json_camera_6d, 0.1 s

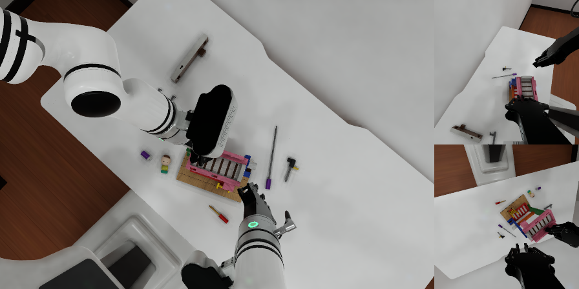R 77 96 553, 13 -23 96, -56 -82 -12, 19. L -4 9 599, 39 24 89, -32 94 -11, 7. Camera 843, 0 -13 -99
{"right": {"position": [0.077, 0.096, 0.553], "rotation": [-0.815, 0.528, 0.239, -0.564, -0.817, -0.122], "gripper": 0.019}, "left": {"position": [-0.004, 0.009, 0.599], "rotation": [0.864, 0.245, -0.440, -0.324, 0.940, -0.112], "gripper": 0.007}}

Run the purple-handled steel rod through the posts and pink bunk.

{"right": {"position": [0.088, 0.099, 0.560], "rotation": [-0.896, 0.384, 0.221, -0.420, -0.895, -0.149], "gripper": 0.019}, "left": {"position": [-0.008, 0.011, 0.601], "rotation": [0.868, 0.248, -0.431, -0.327, 0.938, -0.118], "gripper": 0.000}}
